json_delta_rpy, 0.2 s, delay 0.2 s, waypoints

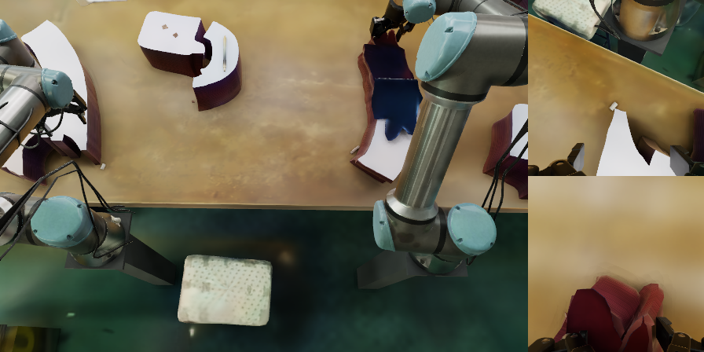R 677 -391 66, 0 0 -100, 16 -99 0, 69. L 277 544 162, -19 -9 -98, -43 90 0, 88. Camera -220 -11 1075, 37 2 -93, 2 -100 -1

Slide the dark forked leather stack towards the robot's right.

{"right": {"position": {"x": 2.2, "y": 14.9, "z": -3.8}, "rotation": {"roll": 0.0, "pitch": 0.0, "yaw": 6.6}, "grip": 0.36}, "left": {"position": {"x": -10.6, "y": -10.4, "z": -35.4}, "rotation": {"roll": -0.2, "pitch": 0.0, "yaw": -0.1}, "grip": 0.99}}
